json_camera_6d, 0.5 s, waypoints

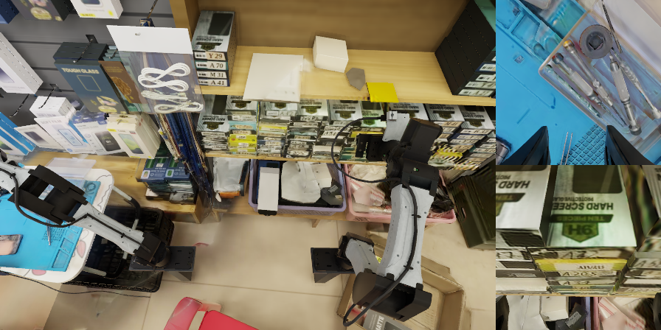R 368 -75 762, 4 -41 91, 100 2 -4, 98. L -721 64 839, -17 30 94, 78 -54 32, 38. Camera 874, -1 -52 -86
{"right": {"position": [0.368, -0.075, 0.762], "rotation": [0.000, -0.910, -0.414, 0.999, 0.018, -0.040], "gripper": 0.098}, "left": {"position": [-0.721, 0.064, 0.839], "rotation": [-0.603, -0.785, 0.140, 0.779, -0.542, 0.315], "gripper": 0.038}}

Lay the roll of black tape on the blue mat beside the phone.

{"right": {"position": [0.368, -0.075, 0.762], "rotation": [0.000, -0.910, -0.414, 0.999, 0.018, -0.040], "gripper": 0.098}, "left": {"position": [-0.743, 0.057, 0.931], "rotation": [-0.357, -0.913, 0.196, 0.930, -0.327, 0.169], "gripper": 0.043}}
